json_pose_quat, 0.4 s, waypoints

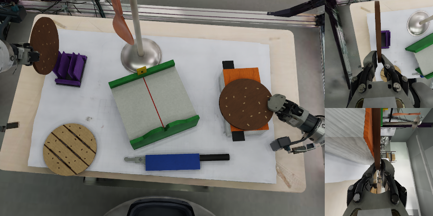R 508 -274 78, 48 88 0, 0 0 100, 9. L 543 421 215, 50 -4 -86, -7 -100 1, 10. Camera 192 37 906, 31 2 -95, 8 -100 0
{"right": {"position": [0.508, -0.274, 0.078], "rotation": [0.175, 0.175, 0.685, 0.685], "gripper": 0.009}, "left": {"position": [0.543, 0.421, 0.215], "rotation": [0.014, 0.965, -0.030, 0.260], "gripper": 0.010}}

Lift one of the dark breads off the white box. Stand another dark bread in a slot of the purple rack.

{"right": {"rotation": [0.175, 0.176, 0.685, 0.685], "gripper": 0.000}, "left": {"position": [0.543, 0.422, 0.205], "rotation": [0.017, 0.965, -0.031, 0.261], "gripper": 0.002}}
